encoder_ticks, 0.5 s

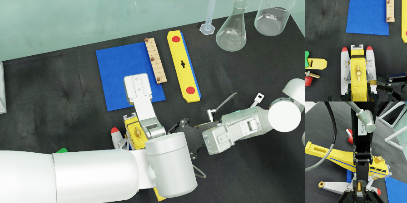R joints 31 42 -47 -80 9 -21 49, 434 -45 74, 15 89 -42, 86 10 50, 11. L joints -86 13 109 -102 -141 -12 79, 421 5 95, 50 6 -86, 12 -99 0, 30. Camera 98 64 821, 51 -12 -85, -23 -97 0
2400,2521,1510,1132,2150,1804,2610,11,1073,2193,3286,882,446,1912,2941,30

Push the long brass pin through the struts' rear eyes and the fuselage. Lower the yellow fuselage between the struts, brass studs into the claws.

2401,2513,1506,1127,2146,1811,2604,0,1073,2193,3286,882,446,1912,2941,0
